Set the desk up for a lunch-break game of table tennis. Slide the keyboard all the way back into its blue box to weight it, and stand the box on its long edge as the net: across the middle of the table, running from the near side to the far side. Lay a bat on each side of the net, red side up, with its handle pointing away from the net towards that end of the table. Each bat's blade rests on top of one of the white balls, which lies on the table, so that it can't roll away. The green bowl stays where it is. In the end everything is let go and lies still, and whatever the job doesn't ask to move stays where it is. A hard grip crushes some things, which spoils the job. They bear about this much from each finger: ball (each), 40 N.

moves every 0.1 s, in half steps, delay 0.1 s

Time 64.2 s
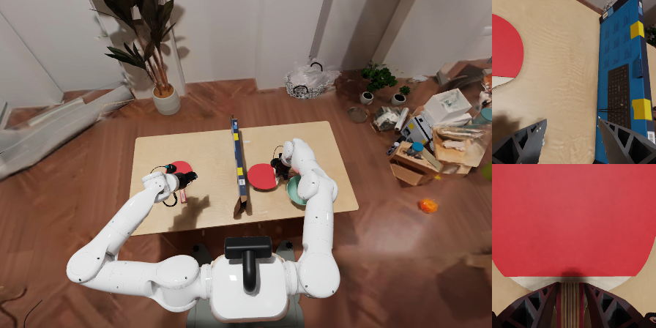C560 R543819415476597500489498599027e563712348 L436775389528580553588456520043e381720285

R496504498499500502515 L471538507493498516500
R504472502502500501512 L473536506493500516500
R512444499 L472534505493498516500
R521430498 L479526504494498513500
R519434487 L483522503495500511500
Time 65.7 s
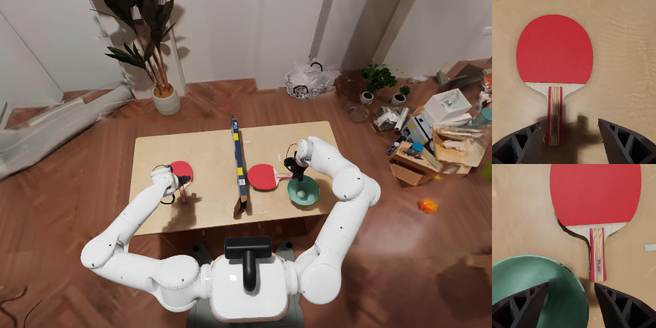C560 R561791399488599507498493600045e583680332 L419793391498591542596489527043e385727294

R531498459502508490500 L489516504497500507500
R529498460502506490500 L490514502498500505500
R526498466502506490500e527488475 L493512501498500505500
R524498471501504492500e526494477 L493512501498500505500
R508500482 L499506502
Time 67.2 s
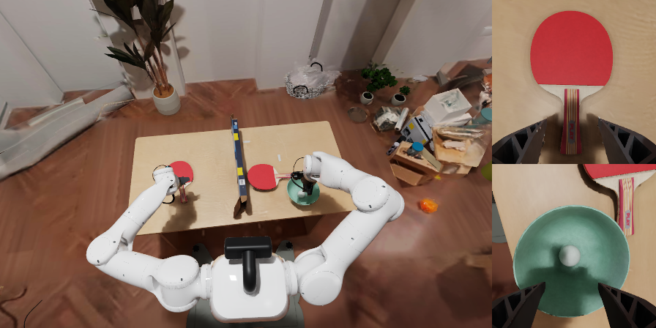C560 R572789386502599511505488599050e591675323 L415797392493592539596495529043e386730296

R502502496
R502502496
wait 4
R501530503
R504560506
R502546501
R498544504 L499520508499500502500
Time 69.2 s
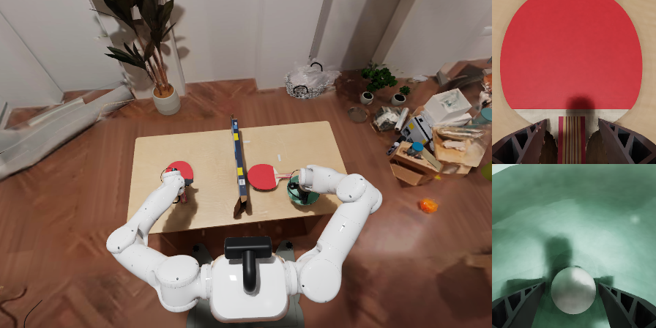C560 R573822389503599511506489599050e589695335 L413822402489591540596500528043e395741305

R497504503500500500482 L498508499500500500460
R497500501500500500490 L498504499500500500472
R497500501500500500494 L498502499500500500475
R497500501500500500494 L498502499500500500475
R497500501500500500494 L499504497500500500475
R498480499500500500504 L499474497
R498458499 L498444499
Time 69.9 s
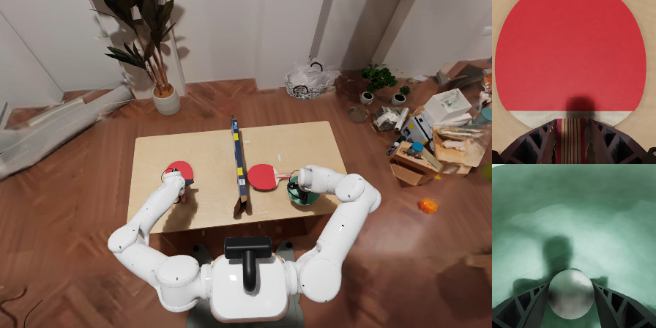C560 R573821389503599511506489599038e589694335 L414822401489591539596500527026e395740305

R501434503 L495410506
R502424501 L494394508
R501418503e525458463 L494404508
R502418501e526464461 L496416509e492482499
R497442503 L496452505
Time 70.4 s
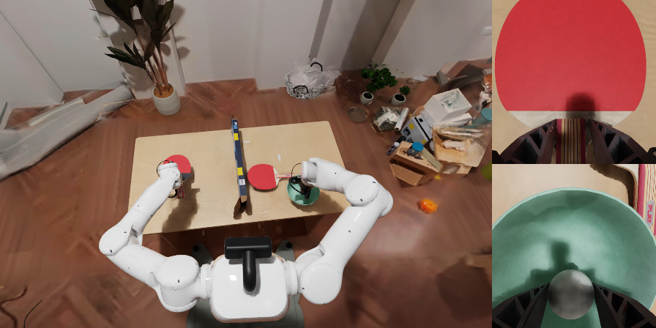C560 R573801389503599511506489599038e592685329 L414800402489591539596500527026e391735304

R498468504 L498480505
R500484500 L496498500
R503484499 L496498500
R503484499 L496498500
R502484501 L496498500
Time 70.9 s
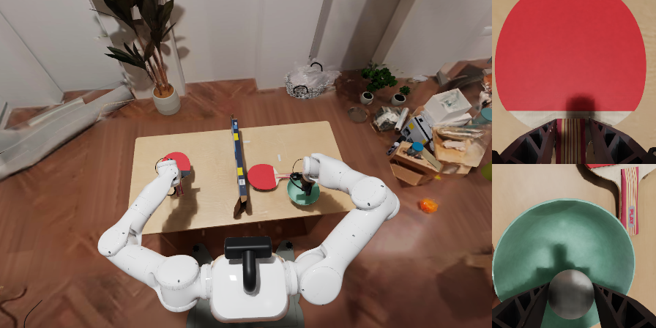C560 R573796389502599511506488599038e594682326 L414798402489591540596500527026e391734304

R503488499
R503494499
Le498490504
Le498490504
hold
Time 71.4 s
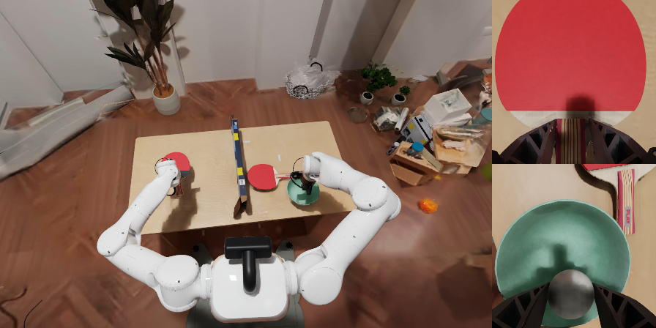C560 R573795389502599512506488599038e594681325 L413798402489591540596500527026e391733304

hold
hold
hold
hold
hold
R472490503502494501500 L492498494500510500490
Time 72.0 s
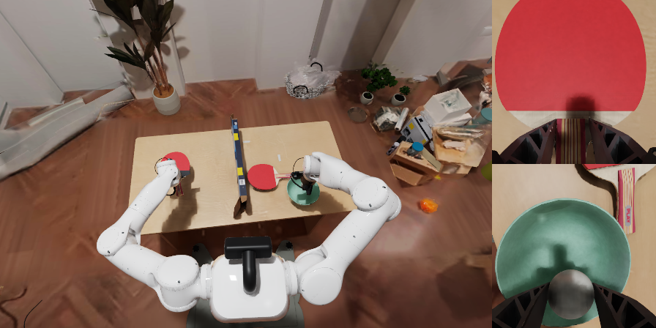C560 R572795389503599511506488599038e593680325 L413798402490591540597500526026e390732303

R443478505504490502500 L482496487502520501490
R453482507505492502500 L481498489502512501490
R455482508505492502500 L484502486500512500490
R442478507504490502500 L484500486501520498490
R430472510506486501500 L474498484502518501490
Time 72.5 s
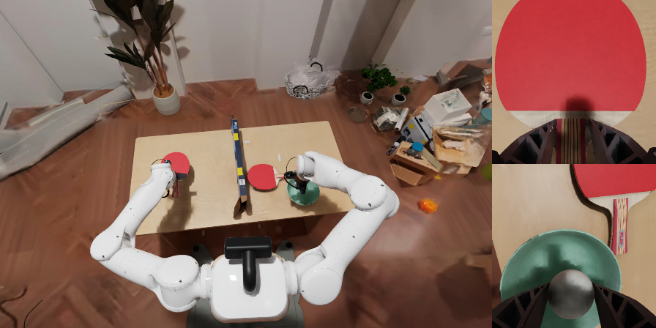C560 R561790390501599515499485599038e591678326 L410797400497590543599499511026e387729298

R431472508506488501500e489496506 L474498484502518501490
R429472507505488502500e490500507 L479498484502522501490e485470476
R429476507505488504500 L475498482502520501490e486468478
R430478504505488502500 L474496484502518501490
R430478506505488502500 L474496484502520501490
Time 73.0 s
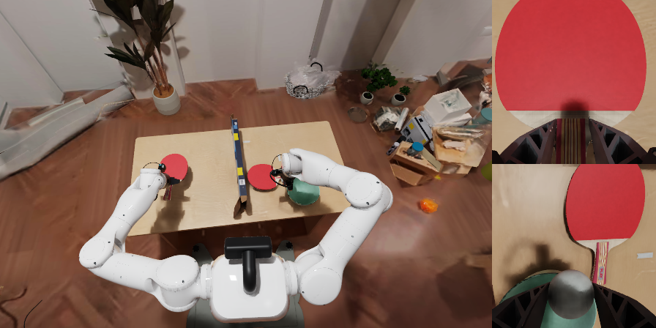C560 R542783392497598520488479597038e585676329 L404796396506589545599499490026e383723292

R430478506505488502500 L474498484500520500490
R430480506505488502500 L474498484500518500490
R427482502504488502500 L476498485503520499490
R429482501504490502500 L476498485503518499490
R429484503505492502500e477510518 L472498483502518501490
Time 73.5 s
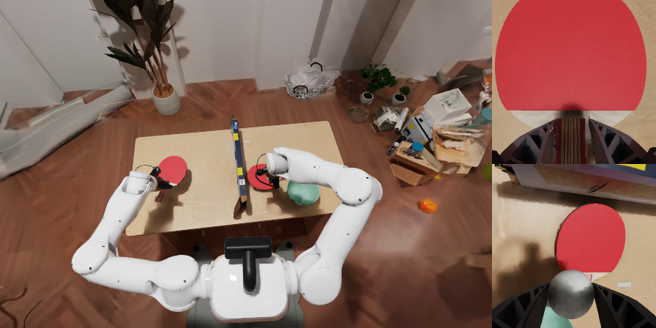C560 R526778393494597523480476595038e578675332 L400796392515588545596498472026e382720287

R427486502505492502500e476512520 L475496487502520501490
R426488499504490502500 L473498486502518501490
R428488500504492502500 L475498487503518499490
R426492499504492502500 L476498485503518499490
R426494498504492502500 L475496487503518499490
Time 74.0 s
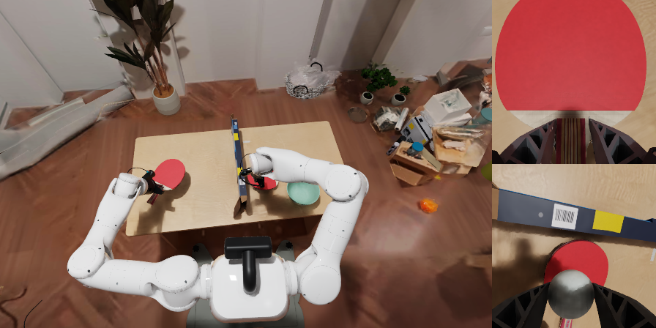C560 R507774393491596527473472592038e569676336 L394795388525587543588499452026e381718284

R427494496504494502500e463514519 L477498488502516501490
R425496495501494503500e461518520 L478498490502514501490
R424498494501492503500 L481498489501514498490
R425498495502494501500 L481498489500512500490
R424500492502496501500 L484498493502512501490
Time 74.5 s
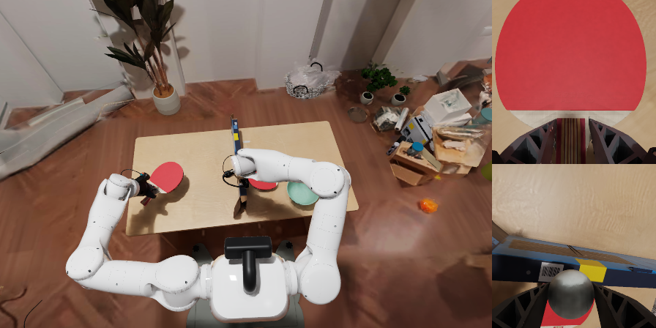C560 R490773392490595529468470590038e559678340 L390795385530587540581499441026e381717284

R426502493501496503500 L487498494503510499490
R426504493503494503500 L487500494500508500490
R426506493504494502500 L490500493500508500490
R427508491 L493498497503506499490
R431522493501496503500
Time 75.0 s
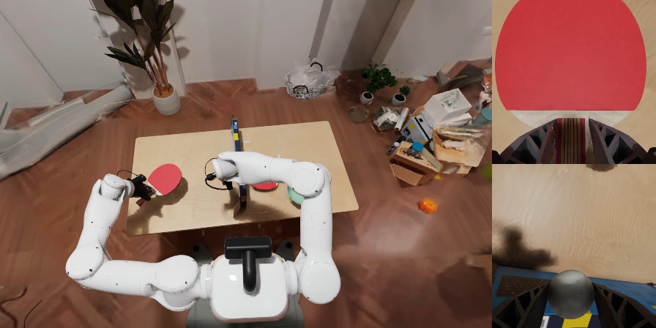C560 R472774391488595530465467588038e545682342 L388794383534586539575500434026e381717284

R434534495
R440538493500496500500
R451548496
R461562498502498501500
R470566498
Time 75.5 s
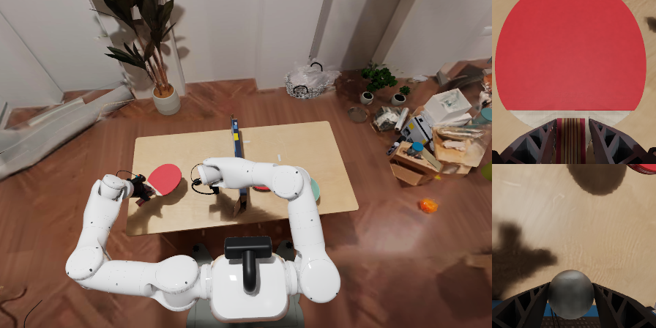C560 R458787390486594531463466586038e533692343 L388794383534586539575500434026e381717284

R480568495
R489572500
R492572499
R491570500
R491572500
